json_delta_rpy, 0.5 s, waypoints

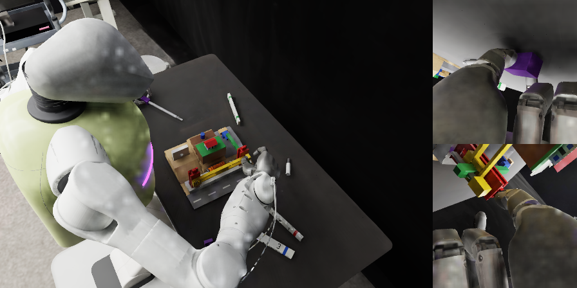R 488 -118 125, 7 76 -65, -100 6 -4, 24, tips -41 -76 199, -37 -106 197, -20 -74 103, 1 -77 96, 20 -84 87. L 301 439 14, 38 -33 -86, 83 54 16, 20, tips -43 78 197, -42 108 198, -20 74 102, 0 76 96, 18 82 86. Camera 68 -598 1023, 30 52 -80, 86 -50 0

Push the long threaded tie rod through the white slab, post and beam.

{"right": {"position": {"x": -0.1, "y": -0.1, "z": -0.2}, "grip": 0.28, "thumb": {"thumb_x": 0.2, "thumb_y": -0.5, "thumb_z": -0.2}, "index": {"index_x": 0.3, "index_y": 0.8, "index_z": -0.3}}, "left": {"position": {"x": -0.8, "y": 0.3, "z": 11.9}, "rotation": {"roll": 0.0, "pitch": 0.1, "yaw": 0.0}, "grip": 0.00}}
